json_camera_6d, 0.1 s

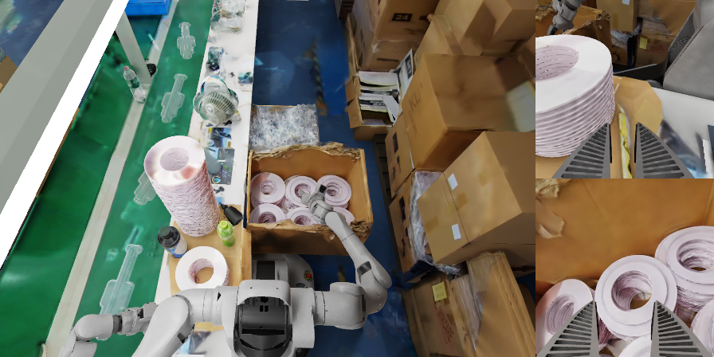R 206 83 1595, -8 -17 98, 89 43 15, 75. L -313 508 1139, 73 14 67, 30 81 -50, 34. Camera 1321, 1 -52 -86
{"right": {"position": [0.206, 0.083, 1.595], "rotation": [0.446, -0.887, -0.119, 0.891, 0.428, 0.149], "gripper": 0.075}, "left": {"position": [-0.313, 0.508, 1.139], "rotation": [0.617, -0.564, -0.549, 0.301, 0.814, -0.497], "gripper": 0.034}}

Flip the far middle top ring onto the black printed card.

{"right": {"position": [0.249, 0.093, 1.625], "rotation": [0.560, -0.821, -0.117, 0.829, 0.553, 0.084], "gripper": 0.075}, "left": {"position": [-0.313, 0.509, 1.139], "rotation": [0.617, -0.565, -0.548, 0.302, 0.813, -0.497], "gripper": 0.035}}
